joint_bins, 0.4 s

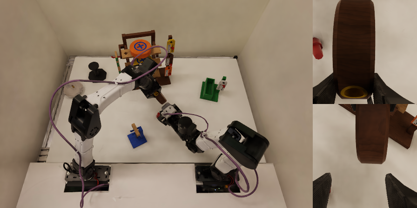R joints 49 86 18 62 17 -22, 291 -62 135, 84 53 -11, 53 -75 40, 52. L joints -38 114 103 -52 -3 -72, 365 -13 168, 40 -24 -88, 47 -77 43, 34. Camera -166 -8 964, 50 -1 -86, 0 -100 1

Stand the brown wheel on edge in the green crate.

128 127 129 126 129 127 161 128 128 128 128 129 129 0
